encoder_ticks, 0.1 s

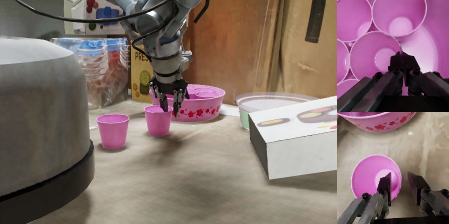R joints -24 47 -73 95 85 -2 35, 352 -86 64, 43 28 -86, 34 -93 -13, 27. L joints 3 -70 86 -67 -78 17 -15, 525 3 67, 42 -30 -86, -76 -64 -15, 3. Camera -255 -643 291, 70 66 -26, 69 -73 1
1779,2586,1216,3133,3021,2022,2445,27,2083,1254,3031,1282,1163,2240,1873,3

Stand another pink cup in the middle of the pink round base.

1779,2586,1216,3133,3021,2022,2444,0,2082,1255,3031,1285,1162,2239,1881,18
